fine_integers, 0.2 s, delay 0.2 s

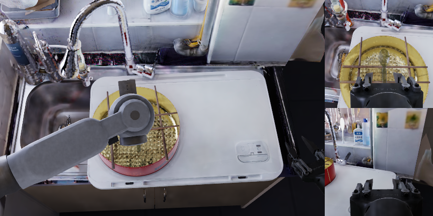R 451 -322 157, 91 28 -29, 30 -95 2, 49. L 549 126 143, 42 4 -91, 9 -100 0, 52. Camera 95 64 1095, 46 -2 -89, -5 -100 0
45065,-32185,15724,-23697,-3792,-17618,4882,54894,12615,14288,-30407,-1353,-6739,5189

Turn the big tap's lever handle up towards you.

53719,-24198,14777,-23141,-5721,-16322,0,52080,21726,18061,-29742,-673,-9602,5968
